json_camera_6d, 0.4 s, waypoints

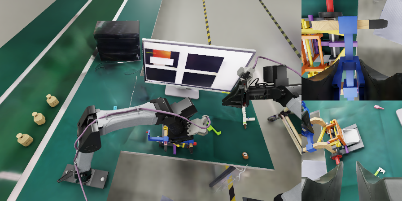R 326 3 739, -89 4 45, 34 -59 73, 21. L 124 174 754, 48 59 65, -9 77 -63, 30. Camera 869, 0 -61 -79
{"right": {"position": [0.326, 0.003, 0.739], "rotation": [-0.293, -0.808, -0.511, 0.339, -0.588, 0.735], "gripper": 0.021}, "left": {"position": [0.124, 0.174, 0.754], "rotation": [0.873, -0.241, -0.425, -0.092, 0.773, -0.628], "gripper": 0.030}}

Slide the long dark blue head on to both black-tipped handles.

{"right": {"position": [0.326, 0.003, 0.739], "rotation": [-0.292, -0.809, -0.511, 0.339, -0.587, 0.735], "gripper": 0.021}, "left": {"position": [0.126, 0.171, 0.754], "rotation": [0.867, -0.234, -0.440, -0.102, 0.781, -0.616], "gripper": 0.053}}
